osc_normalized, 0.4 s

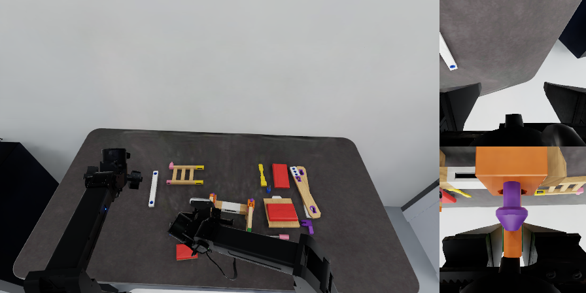R 316 78 142, 85 -10 -52, 12 99 0, 12. L 378 418 200, 52 46 -73, -20 89 42, 86. Camera -55 41 886, 66 1 -75, 4 -100 2

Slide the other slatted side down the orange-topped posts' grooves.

[-0.005, 0.002, -0.065, 0.000, 0.000, 0.000, 1.00, 0.000, 0.000, 0.000, 0.000, 0.000, 0.000, -1.00]
